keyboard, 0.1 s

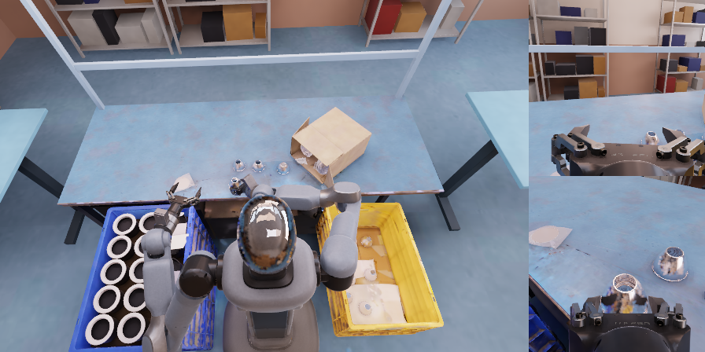R -180 1262 731, -51 64 57, 75 1 67, 71. L -350 1049 607, 23 23 95, 97 1 -24, 103. Camera 1298, -2 85 53, 100 2 0

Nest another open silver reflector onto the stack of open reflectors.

R> f1 s1 z15
